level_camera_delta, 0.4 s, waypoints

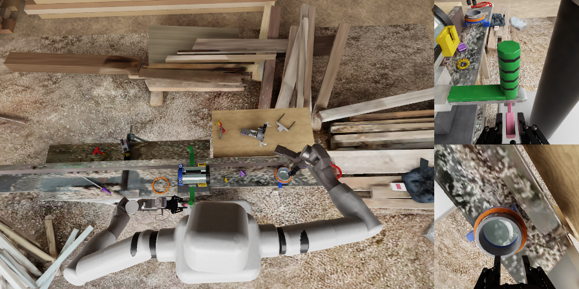R 383 1252 272, -6 100 -6, 55 8 83, 30. L -177 1256 96, 92 40 3, 3 0 -100, 21. Camera 1349, -1 95 32, 100 1 0

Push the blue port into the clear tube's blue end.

R488483472506440497501 L500500500500500500499
